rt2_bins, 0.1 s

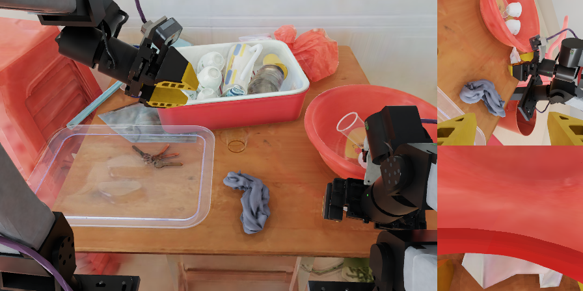R 158 -238 13, 40 -8 -91, -20 -98 -1, 89. L 263 63 193, -4 -88 -46, -44 -40 80, 51. Camera -181 -14 499, 72 4 -69, 4 -100 -2

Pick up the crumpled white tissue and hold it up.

0 128 128 128 127 128 128 9 128 128 128 128 128 128 113
